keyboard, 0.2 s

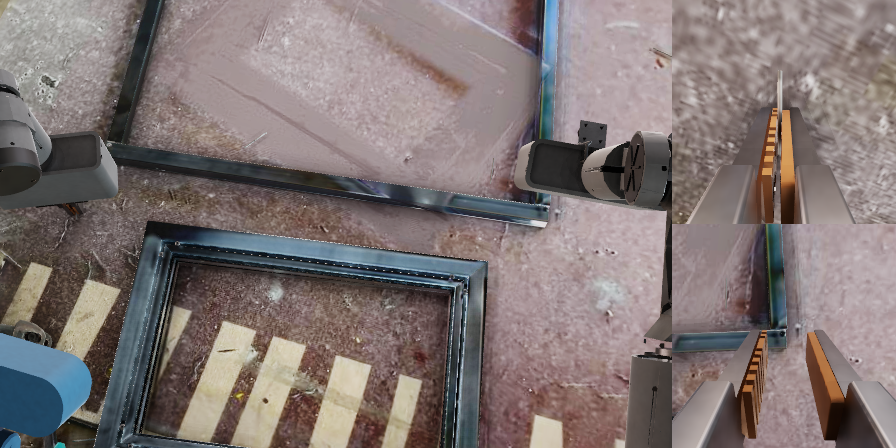R 269 827 426, 9 90 43, 98 -1 -20, 17. L -311 947 446, 0 100 8, 99 -1 13, 2. Camera 960, 1 91 41, 100 -1 0

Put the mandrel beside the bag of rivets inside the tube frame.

R> x1 L> d1 r22 x1
